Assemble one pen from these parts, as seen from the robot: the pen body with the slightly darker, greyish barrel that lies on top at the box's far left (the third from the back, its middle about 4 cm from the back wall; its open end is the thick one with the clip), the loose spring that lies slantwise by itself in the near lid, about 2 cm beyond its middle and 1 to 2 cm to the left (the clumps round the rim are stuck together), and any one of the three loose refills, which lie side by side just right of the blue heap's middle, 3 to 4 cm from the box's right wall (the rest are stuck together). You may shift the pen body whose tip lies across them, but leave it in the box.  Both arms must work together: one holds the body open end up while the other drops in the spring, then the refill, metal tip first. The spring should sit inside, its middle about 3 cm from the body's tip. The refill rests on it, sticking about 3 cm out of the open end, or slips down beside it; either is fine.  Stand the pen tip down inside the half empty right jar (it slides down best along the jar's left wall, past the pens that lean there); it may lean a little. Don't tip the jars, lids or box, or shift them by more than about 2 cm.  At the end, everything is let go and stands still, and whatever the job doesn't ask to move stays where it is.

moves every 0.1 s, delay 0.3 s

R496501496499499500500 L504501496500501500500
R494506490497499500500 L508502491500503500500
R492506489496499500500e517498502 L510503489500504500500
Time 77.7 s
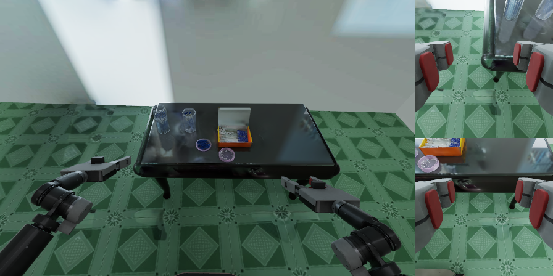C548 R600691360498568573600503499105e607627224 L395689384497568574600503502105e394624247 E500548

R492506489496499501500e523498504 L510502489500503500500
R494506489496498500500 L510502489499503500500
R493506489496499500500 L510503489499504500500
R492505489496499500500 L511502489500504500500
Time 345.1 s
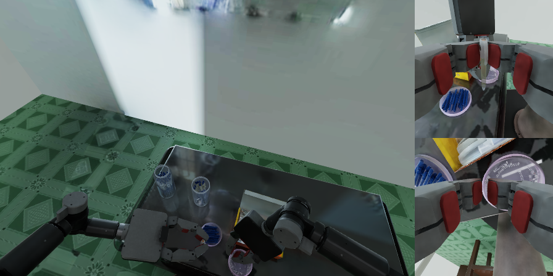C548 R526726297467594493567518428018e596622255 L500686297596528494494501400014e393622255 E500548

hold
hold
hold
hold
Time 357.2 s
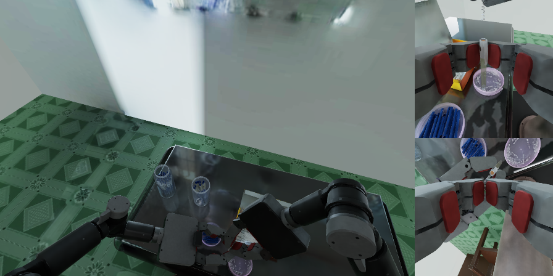C548 R520680294457590500564531429012e586623250 L524697295592538494493500400014e409620260 E500548

L502501500e498502498
L502501500e498502497
Le498503496
Le498503495
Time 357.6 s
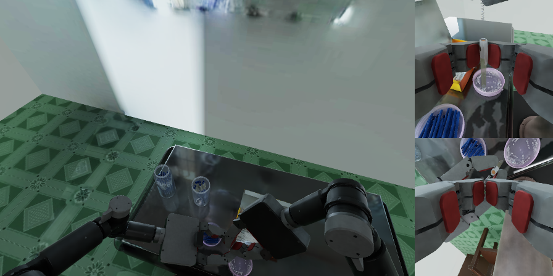C548 R520680294457590500564531429012e584623250 L525698295593537494493500400014e410620261 E500548

Le498503495
Le497503495
Le497503495
Le498503495
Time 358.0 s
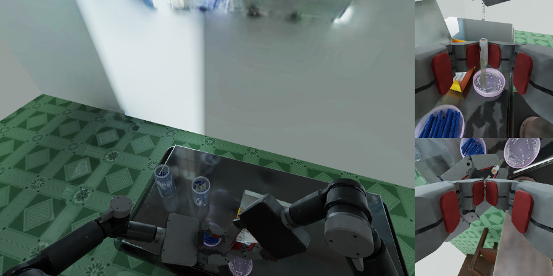C548 R520680294457590500564531429012e584623250 L526698295593537494493500400014e410620261 E500548

Le498503495
Le498503495
R501503500 Le499503494
R501504500 Le499503494
R501504499 Le498503494
R501504500 Le498503495
R501504500 Le498503495
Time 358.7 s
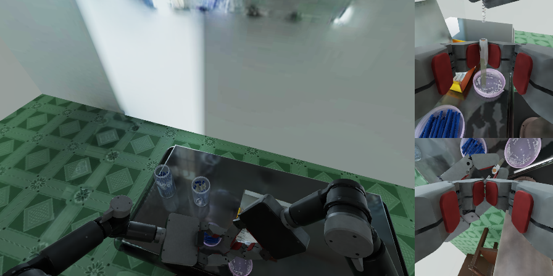C548 R520681294457590500564531429012e585623249 L526698295593537494494500400014e410620261 E500548

R501503499 Le498503495
R501503499 Le498503495
R500502500 Le498503495
R500502500 Le498503495
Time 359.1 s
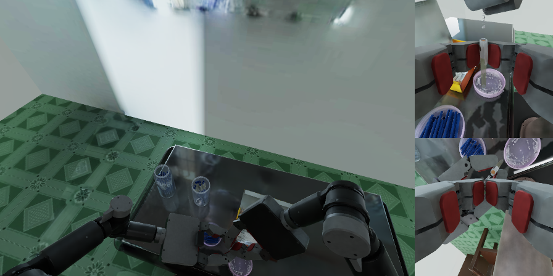C548 R520682293457590500564531429012e585624248 L526698295593537494494500400014e410620261 E500548

R501503500 Le498503495
R501503500 Le498503495
R501503499 Le498503495
R500503499 Le498503495
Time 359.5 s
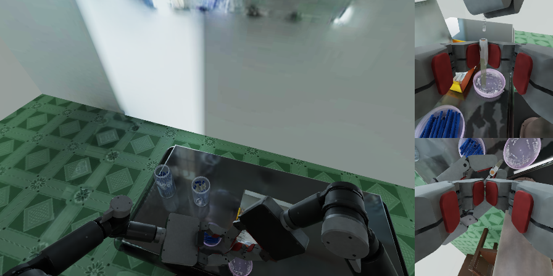C548 R520683294457590500564531429012e586624248 L526698295593537494494500400014e410620261 E500548

R500502500 Le498503495
R501502500 Le498503495
R501503500 Le498503495
R501503500 Le498503495
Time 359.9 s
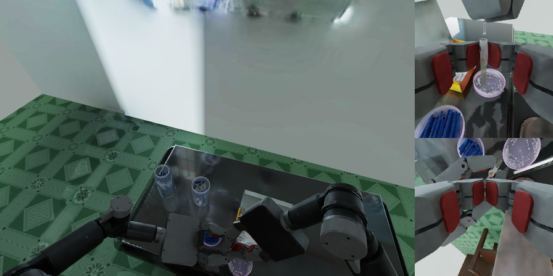C548 R520684293457590500564531429012e586624247 L526698295593537494494500400014e410620261 E500548

Re496501496 Le498503495
Re496500497 Le498503495
Le498503495
Le498503495
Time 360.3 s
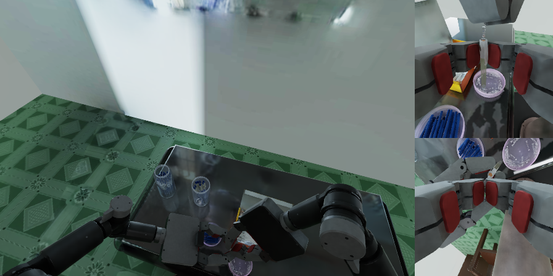C548 R521685294457590500564531429012e587624247 L526698295593537494494500400014e410620261 E500548

Le498503495
R500501500 Le499503494
R500502500 Le499503494
R500502500 Le498503494
R500502499 Le498503494
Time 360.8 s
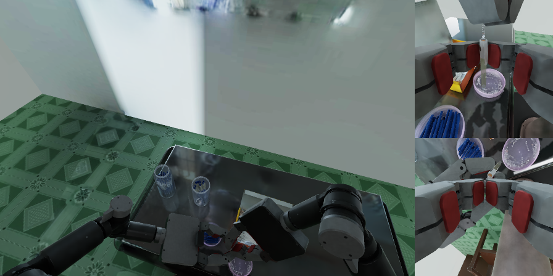C548 R521685294457590500564531429012e586624246 L526698295593537494494500400014e410620261 E500548

R500502500 Le498503494
R500503500 Le498503494
R500503500 Le498503494
R500502500 Le498503494
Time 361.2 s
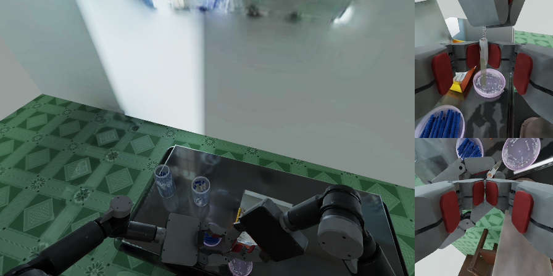C548 R521686293457590500564531429012e586624246 L526698295593537494494500400014e411620261 E500548

Le498503495
Le498503495
Le498503495
Le498503495
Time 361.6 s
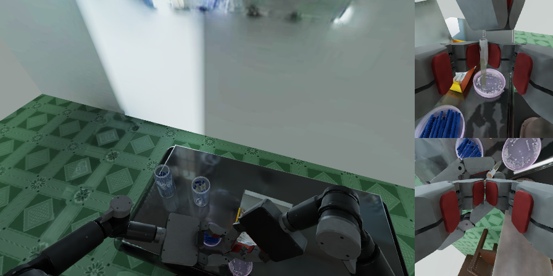C548 R520686293457590500564531429012e586625246 L526698295593537494494500400014e411620261 E500548

R501502500 Le499503494
R500502500 Le499503494
R500502500 Le499503494
R500502500 Le498503494
R500503500 Le498503494
R500503500 Le498503494
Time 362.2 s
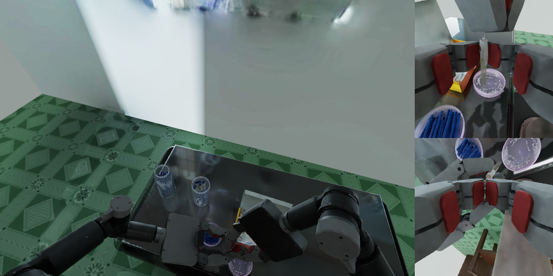C548 R520687294457590500564531429012e586625246 L526698295593537494494500400014e411620261 E500548

Le498503494
Le498503494
Le498503494
Le498503494
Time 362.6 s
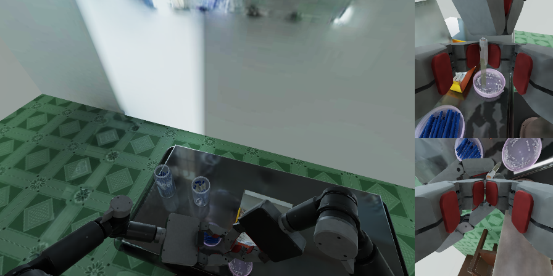C548 R520688294457590500564531429012e587625245 L526698295593537494493500400014e411620261 E500548

Le498503494
Le498503494
Le498503494
R500500500500501500511 Le498503494
R500500500500500500511 Le498503494
Le498503494
Le498503494
Le498503494
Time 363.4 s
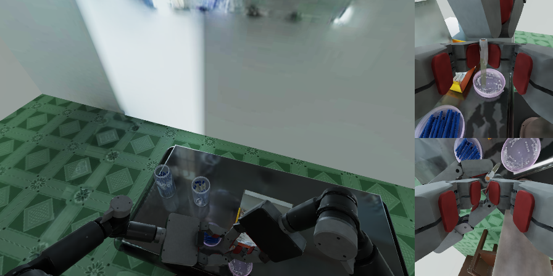C548 R521688293457590500563530429023e587625245 L526698295593537494493500400014e411620261 E500548

Le498503494
Le498503494
Le498503494
Le498503494
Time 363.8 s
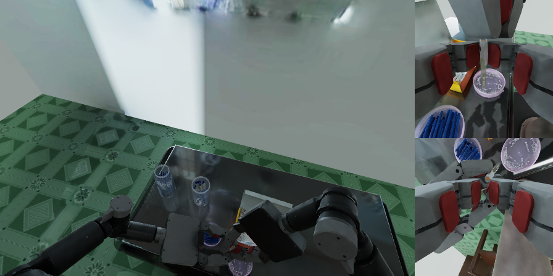C548 R521688294457590500564530429023e587625245 L526698295593537494493500400014e411620261 E500548

Le498503494
Le498503494
Le498503494
Le498503494
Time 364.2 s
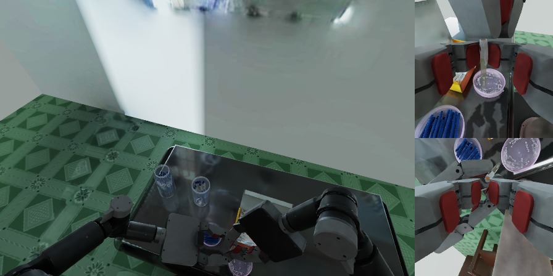C548 R521688294457590500564531429021e587625245 L526698295593537494493500400014e411620261 E500548

Le498503494
Le498503494
Le498503494
Le498503494
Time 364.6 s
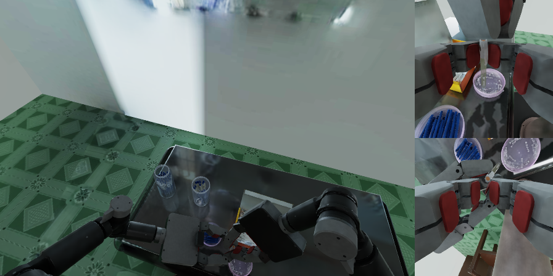C548 R521688294457590500564531429021e587625245 L526698295593537494493500400014e411620261 E500548

Le498503494
Le498503494
Le498503494
Le498503494
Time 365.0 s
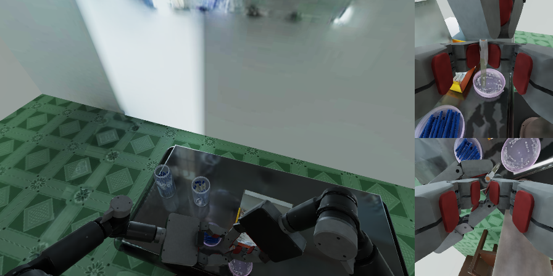C548 R521688294457590500564531429023e587625245 L526698295593537494493500400014e411620261 E500548

Le498503494
Le498503494
Le498503494
Le498503494
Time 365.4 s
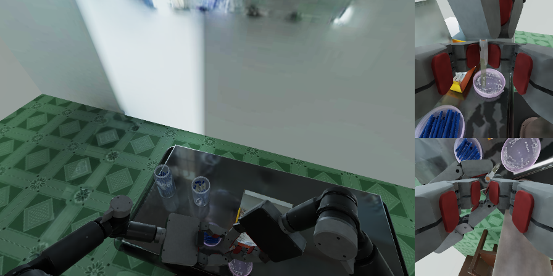C548 R521688294457590500564531429023e587625245 L526698295593537494493500400014e411620261 E500548

Le498503494
Le498503494
Le498503494
Le498503494
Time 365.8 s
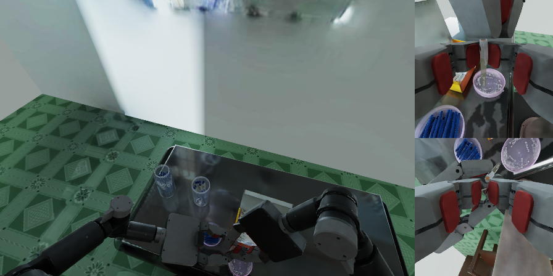C548 R521688294457590500564531429022e587625245 L526698295593537494493500400014e411620261 E500548

Le498503494
Le498503494
Le498503494
Le498503494
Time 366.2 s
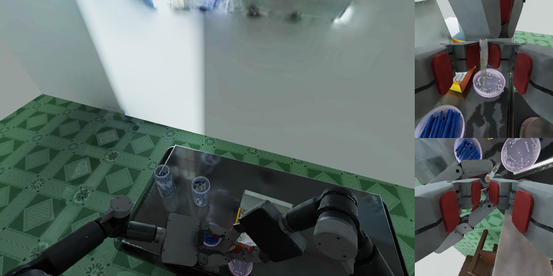C548 R521688294457590500564531429021e587625245 L526698295593537494493500400014e411620261 E500548

Le498503494
Le498503494
Le498503494
Le498503494
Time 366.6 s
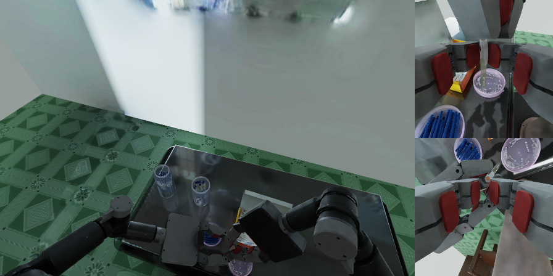C548 R521688294457590500564531429022e587625245 L526698295593537494493500400014e411620261 E500548

Le498503494
Le498503494
Le498503494
Le498503494
